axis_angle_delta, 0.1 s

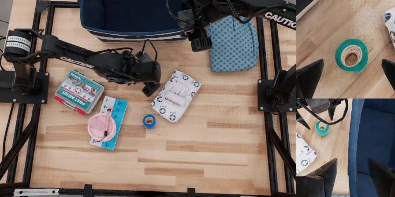R 142 -86 249, 15 47 -87, 92 25 29, 41. L 60 29 58, 39 -37 -85, -71 -70 -2, 80. Camera -299 5 1002, 27 1 -96, 4 -100 0

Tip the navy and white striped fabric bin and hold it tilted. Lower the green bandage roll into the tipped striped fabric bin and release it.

right position: 0.2 0.6 -1.0; rotation: 0.15 0.07 -0.99 0.1; gripper: 4.0
left position: 0.6 -0.6 -1.2; rotation: 0.14 -0.59 -0.79 0.3
